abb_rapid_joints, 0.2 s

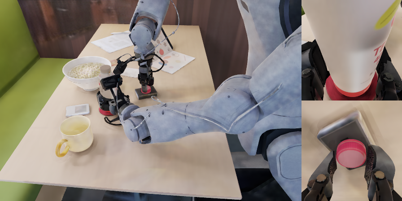R joints 20 -62 -60 -94 67 32 18, 371 -224 36, 0 0 -100, -10 -99 0, 40. L joints 55 -102 -63 -29 101 -20 30, 509 -126 63, 62 -78 -10, -79 -62 0, 67. Camera 297 596 591, 5 -80 -60, -100 -6 0
T_ROB_R: MoveAbsJ [20.0,-61.9,-60.5,-93.9,67.0,31.8,18.4], vmax, fine, tool0;
T_ROB_R: g_MoveTo 40.4;
T_ROB_L: MoveAbsJ [55.0,-102.0,-63.1,-29.5,101.1,-20.0,30.1], vmax, fine, tool0;
T_ROB_L: g_MoveTo 67.0;

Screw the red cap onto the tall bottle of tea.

T_ROB_R: MoveAbsJ [21.0,-61.5,-60.6,-94.6,66.9,32.0,18.8], vmax, fine, tool0;
T_ROB_R: g_MoveTo 0.0;
T_ROB_L: g_MoveTo 27.1;
